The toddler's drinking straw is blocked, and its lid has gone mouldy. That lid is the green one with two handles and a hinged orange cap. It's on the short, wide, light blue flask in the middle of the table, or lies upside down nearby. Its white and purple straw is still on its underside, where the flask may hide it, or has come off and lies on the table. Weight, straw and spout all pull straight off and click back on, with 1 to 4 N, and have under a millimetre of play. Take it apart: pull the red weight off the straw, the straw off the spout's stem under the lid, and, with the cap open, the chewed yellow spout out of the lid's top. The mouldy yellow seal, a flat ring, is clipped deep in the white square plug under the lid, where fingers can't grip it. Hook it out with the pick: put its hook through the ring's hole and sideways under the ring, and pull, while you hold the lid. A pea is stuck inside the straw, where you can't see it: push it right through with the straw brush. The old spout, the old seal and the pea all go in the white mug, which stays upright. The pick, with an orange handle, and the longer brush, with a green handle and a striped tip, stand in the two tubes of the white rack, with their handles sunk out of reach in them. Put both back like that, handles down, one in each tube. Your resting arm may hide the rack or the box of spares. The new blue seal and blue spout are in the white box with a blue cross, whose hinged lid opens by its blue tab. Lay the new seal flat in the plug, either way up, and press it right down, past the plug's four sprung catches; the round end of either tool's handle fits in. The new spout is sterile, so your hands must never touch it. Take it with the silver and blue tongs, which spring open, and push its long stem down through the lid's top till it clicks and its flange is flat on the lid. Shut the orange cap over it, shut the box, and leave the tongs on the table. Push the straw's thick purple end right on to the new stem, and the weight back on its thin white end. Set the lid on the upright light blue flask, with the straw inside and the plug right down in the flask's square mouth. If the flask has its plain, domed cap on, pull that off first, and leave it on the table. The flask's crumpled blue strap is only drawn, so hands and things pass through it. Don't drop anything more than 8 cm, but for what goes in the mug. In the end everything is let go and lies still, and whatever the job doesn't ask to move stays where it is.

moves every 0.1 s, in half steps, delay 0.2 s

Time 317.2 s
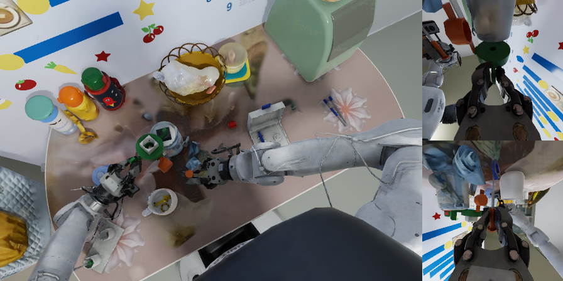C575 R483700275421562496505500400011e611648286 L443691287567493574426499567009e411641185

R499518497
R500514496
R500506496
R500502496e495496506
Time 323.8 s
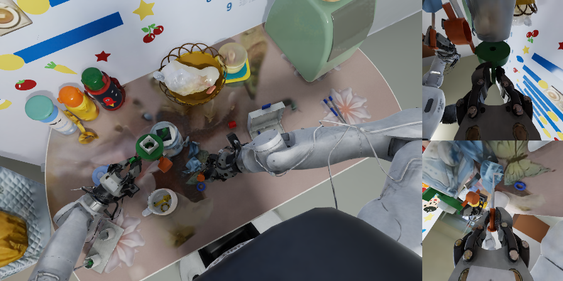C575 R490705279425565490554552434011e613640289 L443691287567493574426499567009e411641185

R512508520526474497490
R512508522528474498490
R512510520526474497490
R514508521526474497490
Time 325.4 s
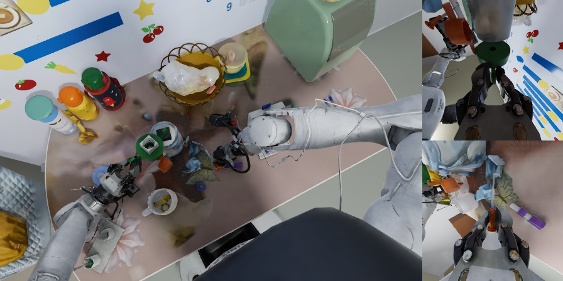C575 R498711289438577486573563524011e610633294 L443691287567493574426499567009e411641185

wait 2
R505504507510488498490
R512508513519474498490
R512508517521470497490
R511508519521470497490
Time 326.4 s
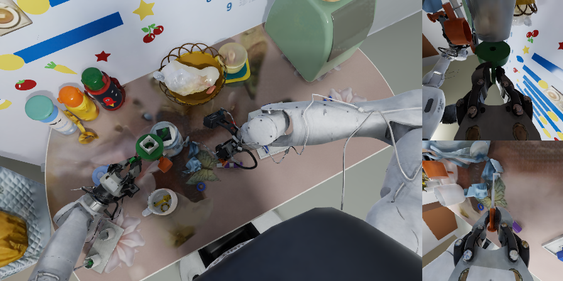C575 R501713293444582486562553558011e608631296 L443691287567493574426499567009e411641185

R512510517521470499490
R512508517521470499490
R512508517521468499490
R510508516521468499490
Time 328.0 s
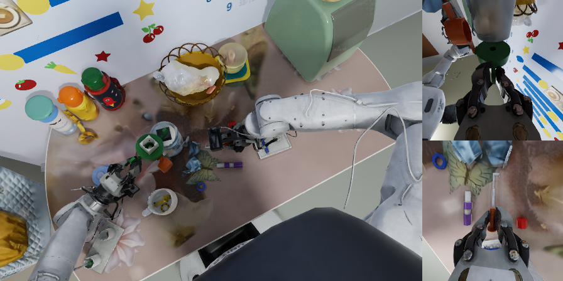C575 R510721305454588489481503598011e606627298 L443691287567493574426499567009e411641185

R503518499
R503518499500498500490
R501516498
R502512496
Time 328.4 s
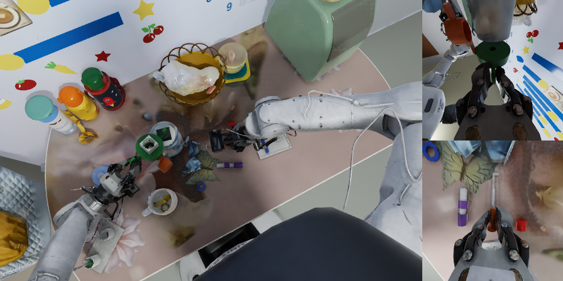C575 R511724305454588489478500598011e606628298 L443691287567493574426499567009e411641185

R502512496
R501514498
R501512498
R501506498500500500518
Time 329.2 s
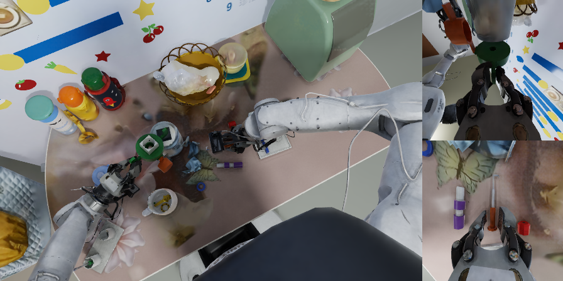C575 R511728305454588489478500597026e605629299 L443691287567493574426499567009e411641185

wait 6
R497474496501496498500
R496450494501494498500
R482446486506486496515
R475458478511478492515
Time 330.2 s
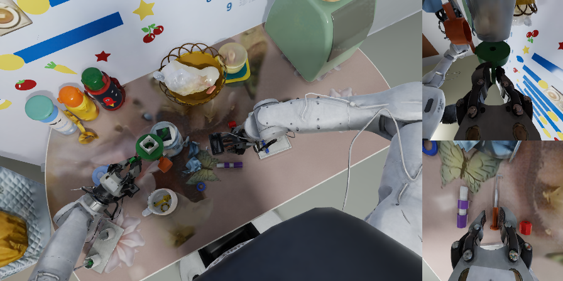C575 R511726304456589488476501597028e604628299 L443691287567493574426499567009e411641185

R464470464513470488509
R462478460515468488500
R461486453513466487500
R464492451513466484500
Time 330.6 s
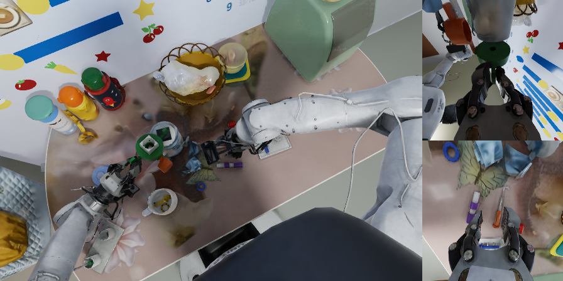C575 R507719298465593488460496592042e600626301 L443691287567493574426499567009e411641185

R463496450513466484500
R461498449512464486500
R464500448512464486500
R464502451512466486500
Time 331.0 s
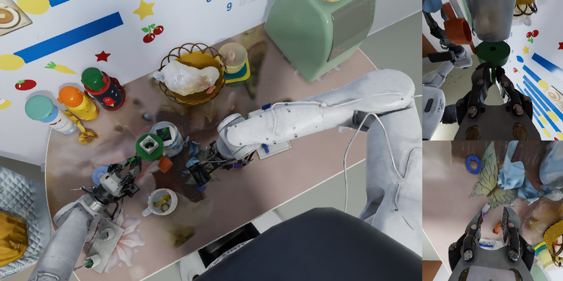C575 R500718287478597490438495579042e585627305 L443691287567493574426499567009e411641185

R477500470506480492500
R480500474505482494500
R481502475507480490500
R479500467507480490500
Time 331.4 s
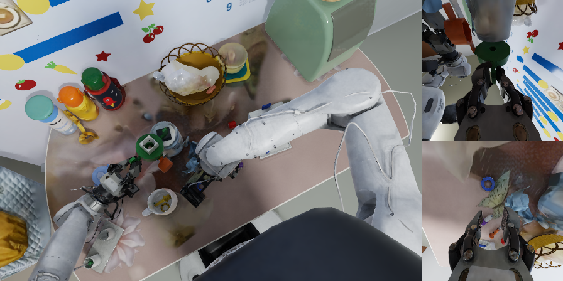C575 R495718279488599493424496564042e571627306 L443691287567493574426499567009e411641185

R488498485504488496500
R490498488502490496500
R489500490504490496500
R488500487504490496500
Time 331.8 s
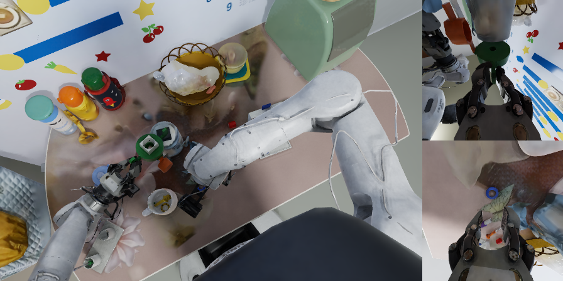C575 R492719273494600495416498555042e562628305 L443691287567493574426499567009e411641185

R490498488503490495500
R491498491502492496500e471484496
R490498493504492497500e472484497
R492498494504492496500
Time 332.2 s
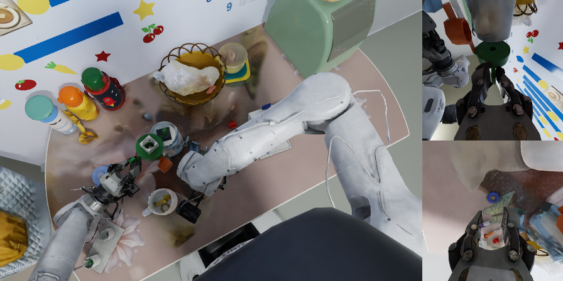C575 R490719270498600496413500549042e557627304 L443691287567493574426499567009e411641185

R494498495504494497500
R496498500
R500500504
R500498504
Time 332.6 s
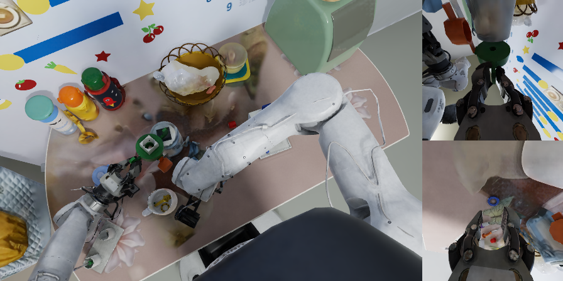C575 R489719268500600498410501544042e552626303 L443691287567493574426499567009e411641185

R498498504
R498498504
R498498504
R498498504
R498498504
R498498504
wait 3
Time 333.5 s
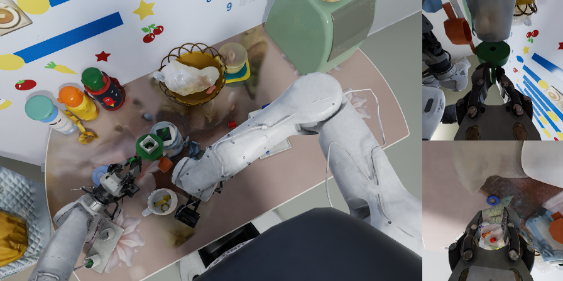C575 R489719268500600499410500544042e552626303 L443691287567493574426499567009e411641185

hold
R500518500
R500532500
R504536497
R504524496
R502520496
R502520496
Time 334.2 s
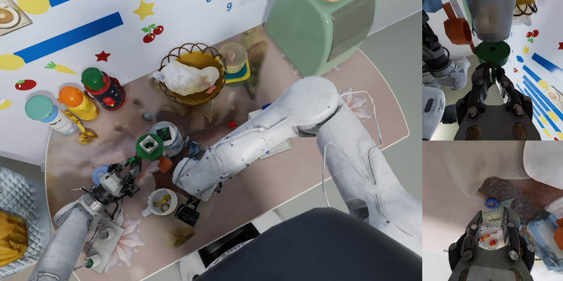C575 R488723269500600499410500544042e552628302 L443691287567493574426499567009e411641185

R504520497
R504518497
R502514496
R502514496
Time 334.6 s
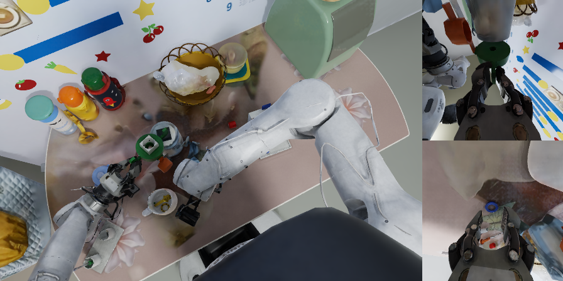C575 R488727269500600499410500544042e551630302 L443691287567493574426499567009e411641185

R502516496
R504514497
R504508497498500499495
R501504498500500500495
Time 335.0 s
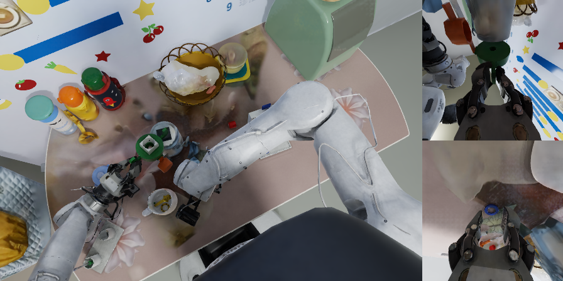C575 R488729269500600499410500544042e551631301 L443691287567493574426499567009e411641185

R501502498500500500494
R502502496500500500494
R502502496500500500494
R504502497498500499494
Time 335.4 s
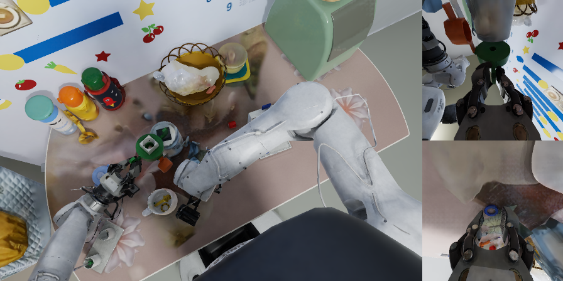C575 R488729269500600499410500545036e551631301 L443691287567493574426499567009e411641185

R504502497498500499494
R502502496500500500494
R501502498500500500494
R501502498500500500495
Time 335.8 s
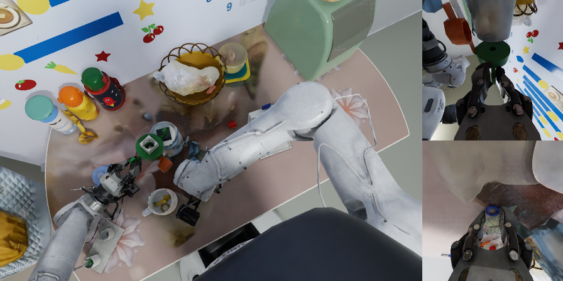C575 R488729269500600499410500544029e551631301 L443691287567493574426499567009e411641185

R502502496500500500495
R502502496500500500507
R502502496
R502502496
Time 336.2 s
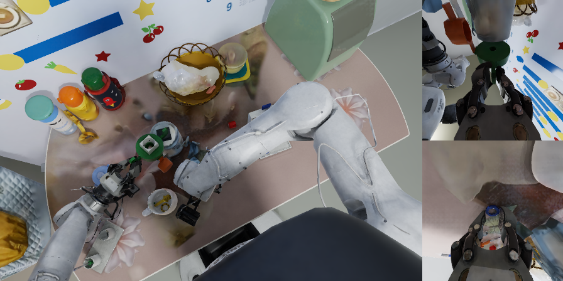C575 R488729269500600499411500545029e551631301 L443691287567493574426499567009e411641185

R502502496
R502502496
R502502496
R504502497
R504502497
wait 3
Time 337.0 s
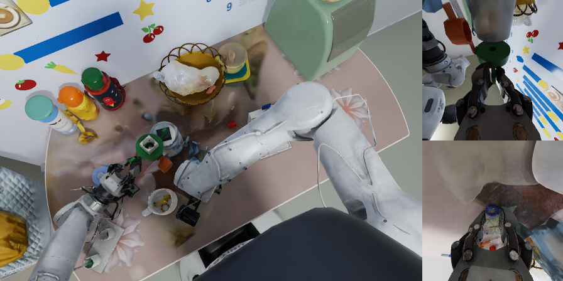C575 R488729269499600499410500544029e551631301 L443691287567493574426499567009e411640184

R502474501 L500482500
R502446501 L500464500
R500422509500504504500 L501448498497496501493
R506416514499506506500 L504444496493494501493
R521412524497510510500 L518438487488490501493
R532406530497516514500 L529434483484486501493
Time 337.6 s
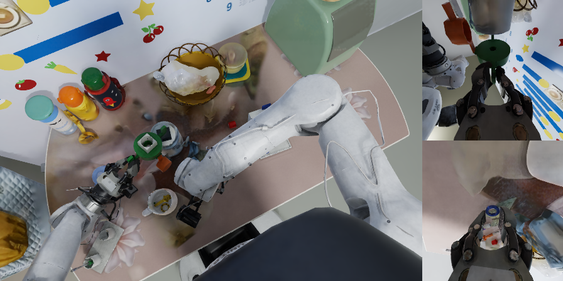C575 R490719268500600498411501546029e555626304 L443685287565496576424501565009e408636179

R533414532498516513500e578436519 L543442481484488501493
R527424527499514511500e564440510 L548454484488490501493
R526430529500514509500 L548462484488490501493e498482456
R515456519499508506500 L530476490493496501493e501494471
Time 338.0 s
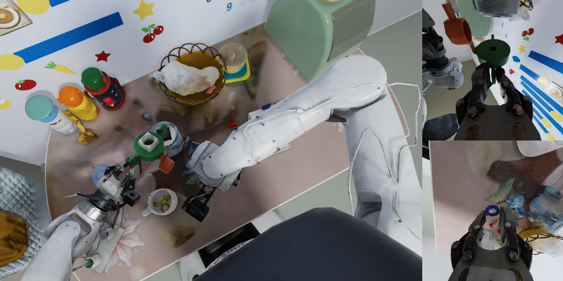C575 R497703272492600495416496555029e568616308 L449675284557506582418507557009e403627167

R509452518499508506500 L540482491494494499493
R515440519499510506500 L554490491490490502493
R516430526500512509500 L570488486488492501493
R514434525499512506500e545454491 L572496487491492500493
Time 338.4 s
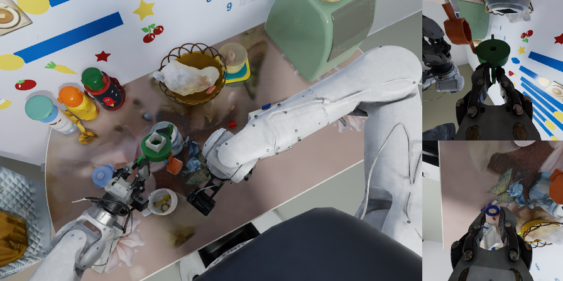C575 R501693275488599494421495561029e578610308 L456671283552513585414509551009e403625162

R510438525498512504500e534452490 L576502487493492501493
R509440527500510504500 L581508487493494501493
R506448523501510503500 L580512489498496499493
R503454521500510500500 L580520489503498499493
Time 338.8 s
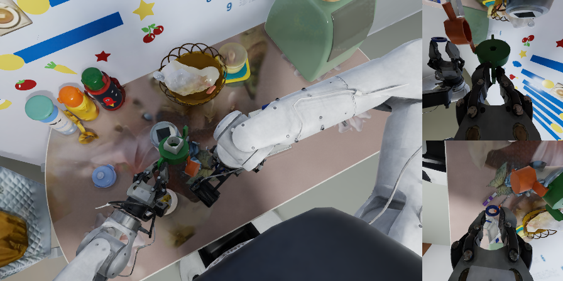C575 R505681279485599492426494567029e587603306 L469671281545519587410511543009e404627162

R500458522498512499500 L577526490504498497493e520556523
R498468526499512497500e499462493 L574530491509498496493e527564523
R496478525500512496500e490460493 L569534492513500496493
R497484523503510495500 L557538493513500497493
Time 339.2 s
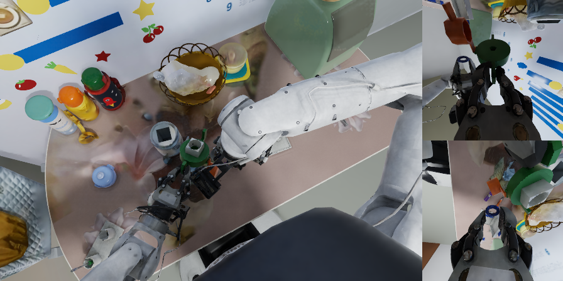C575 R506673283486599491432497573029e590599305 L484675280542517589409509541009e406635168

R495496518501508494500 L546536494515502497493
R495504513501506494500 L536532496517504497493
R496508512501506494500e479478498 L527530496514504498493
R495506509500506496500e479474496 L521522497513502497493
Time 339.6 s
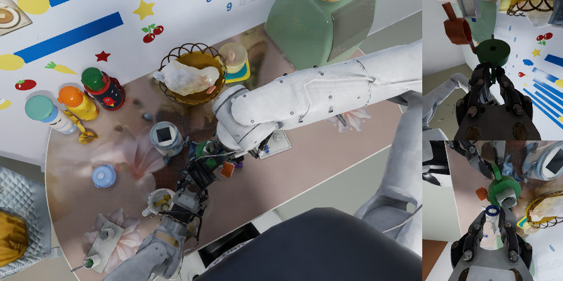C575 R506672286489599492437499577029e588594305 L494681279543505590410506543009e412645172

R497500510 L513514497507502499493
R496502507502502496500 L511514496507502499493
R496506507 L510512498513502497493
R496510507500502496500 L513514497511504496493
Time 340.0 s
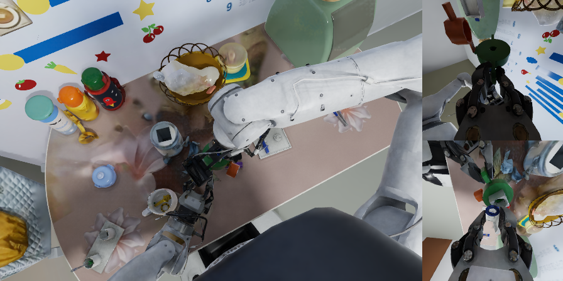C575 R506673287492599492439502579029e585591304 L498684278544497590410503544009e416650174

R497510505500504496500e482482495 L510514498510504498493
R496510504e482478495 L510512498512502499493
R497506510502502496500 L510514498510502498493
R498502508 L508512497505502498493
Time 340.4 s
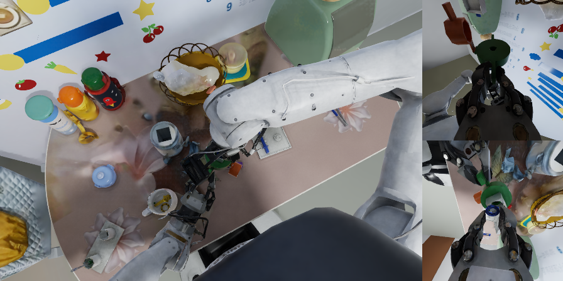C575 R505676288495600491441504580029e582590305 L499686278546488588411501546009e418653176

R498498504 L505506498
L504502497
L503500499
hold
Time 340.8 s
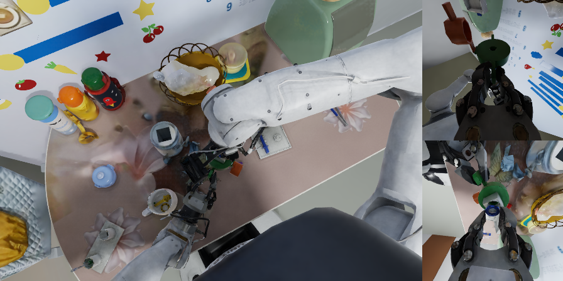C575 R505677289496600492441504581029e580589304 L500687278546485587412500547009e420656177

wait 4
R499502502502508501500 L502500501503500499493
R499504502504516500500 L502500501505500498493
R501504498503516499500 L502500501506500496493
R503504499503516499500 L501500503506500496493
R502506501503516499500 L500500504505500498493
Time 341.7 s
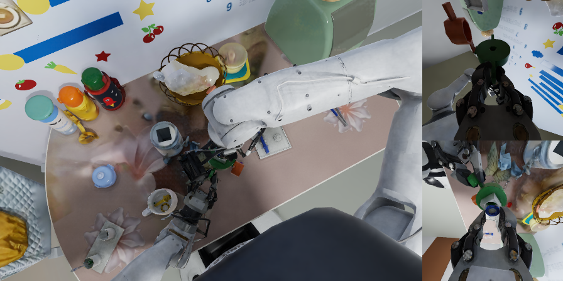C575 R505677289496600494448503585029e580588304 L501687278547482587412500547009e421656177

R503506499504516497500e489482495 L498498504505500498493
R503504499503508499500e491484495
hold
hold
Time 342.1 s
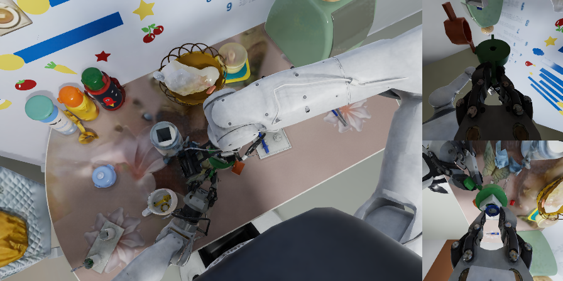C575 R505678289496600497458501591029e579587304 L501687278547478586412499548009e423658178

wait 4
R501502498
R502504496
R502506496
R502506496
R501506498
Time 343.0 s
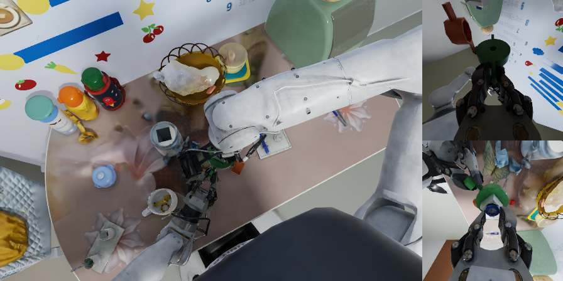C575 R505678289495600497457500590029e579586304 L501687278546478586412499547009e423658178

R501504498
hold
hold
hold
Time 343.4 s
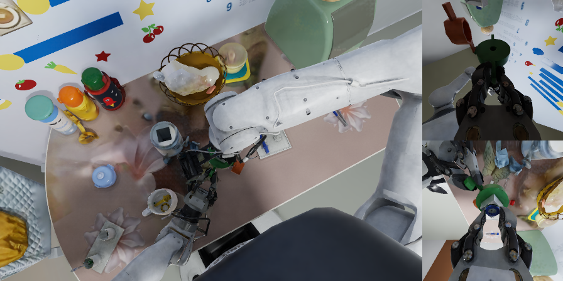C575 R505679289495600497457500590029e579586304 L501687278546478586412499547009e423658178

R501504498
R501506498
R501506498
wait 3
R500502500500500500514
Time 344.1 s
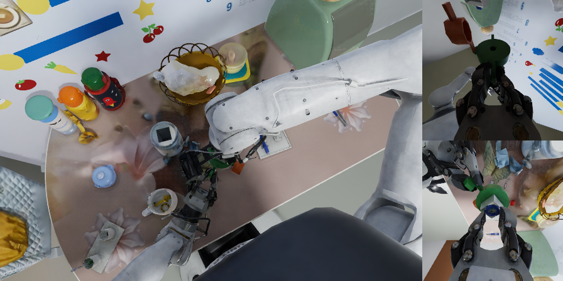C575 R505679289495600497458500591029e579587304 L501687278546478586412499547009e423658178

R500500500500500500514
R501500498498500499510
L498498504
hold
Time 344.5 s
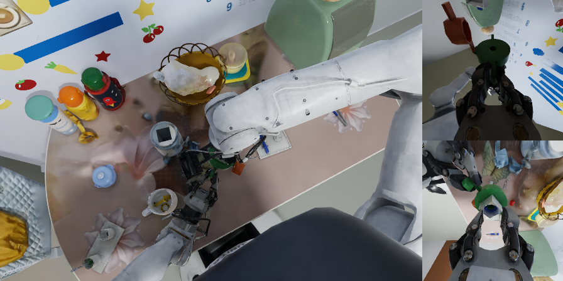C575 R505679289495600498458500591040e579587304 L501687278547478586412499548009e423658178

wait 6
R504478502501500498495
R509456505500500500495
R515444519503500504494
R528446528503502504495 L501504498
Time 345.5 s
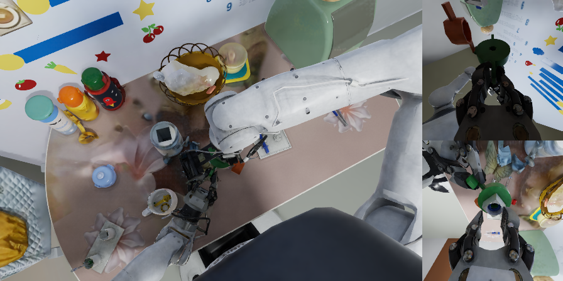C575 R506677288497600496457502590039e580586303 L501687279546478586412499547009e423658178

R543454535e560476479
R550462539e565478474 L501502498
R533478528
R536488527 L496480498
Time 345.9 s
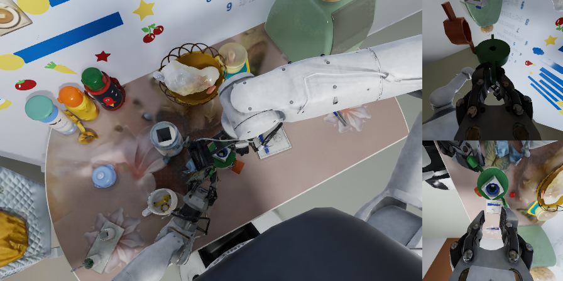C575 R513668293496600496457502590033e590583300 L501687279546478586412499547009e423658178

R552494535 L491460500
R539496529e539494481 L490466502
R536498527e532490480 L489458504
R549498536 L487446503
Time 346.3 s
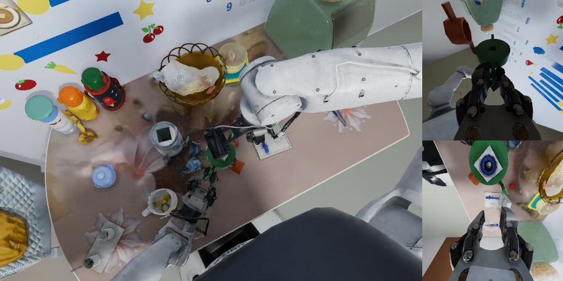C575 R522666299496600497458501591033e600584297 L500683279547478586412500548009e420656177

R544508538 L479434505
R528516532 L475438505e479476476
R517522529e506500496 L461448507502504501493e477472475
R512528524e498496499 L447458507503506499493
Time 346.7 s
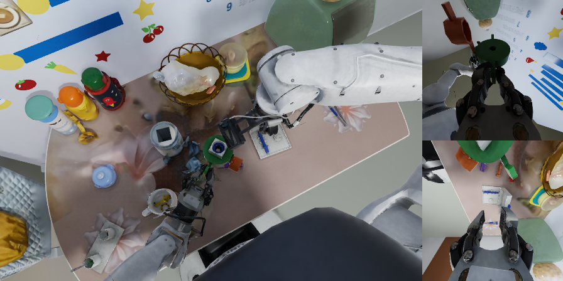C575 R530668306496600497457501590033e606584294 L497672279547478586412500548009e416651175

R511528526 L433468513502506501493
R510528525 L430470514501506503493
R507518513 L454482510
R498518508499502497500 L453488510501504503493
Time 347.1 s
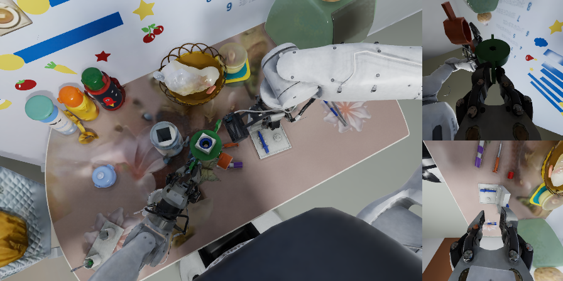C575 R533673311496600497458500591033e607585295 L487665281551478583415500552009e411645171

R488524510502504496500 L442490509500508500493
R473532504504508493500 L420498516499506502493
R460532495503512490500 L422508512498506504493
R451532491503512490500 L423516510497506505493
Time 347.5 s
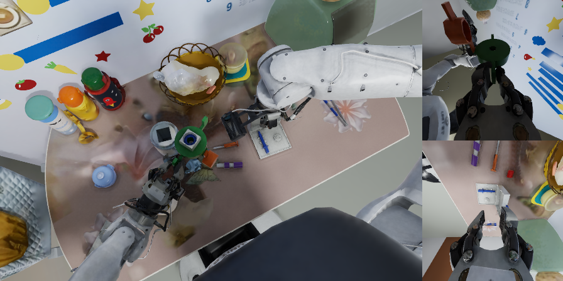C575 R532678312498600498460501592033e603585297 L477662282555478581417500556009e408639170

R446532491504514488500 L423520510498506504493e499496497
R466520492502508492500 L449512508e502504496
R466518492504506493500 L449514508499502502493
R454526493505512491500 L444518505497508501493
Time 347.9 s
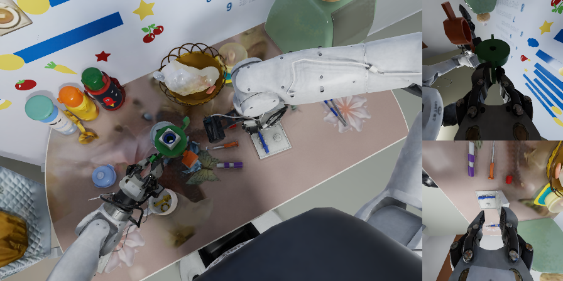C575 R523684311505600499469502595033e587584301 L463665284559480578420499561009e407637169

R465518494501506494500 L451514509
R470522494501506494500 L455516509498504504493
R461530494505512491500 L450522506498508504493
R463544488504508493500 L444536510495504506493
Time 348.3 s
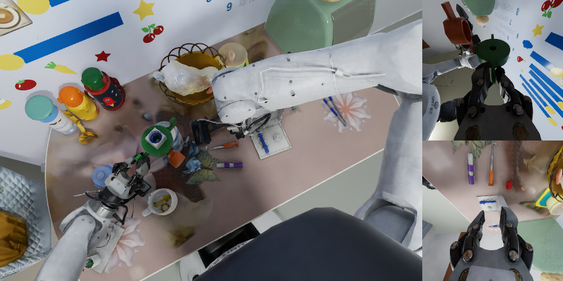C575 R516689309511599500475502597033e575585303 L454668285563482576423500564009e407637171

R474550489502504496500 L456544507494502508493
R487556491 L475552505492502507493
R492558494 L484558505492500507493
R498562495 L491556504493500505493e515524514
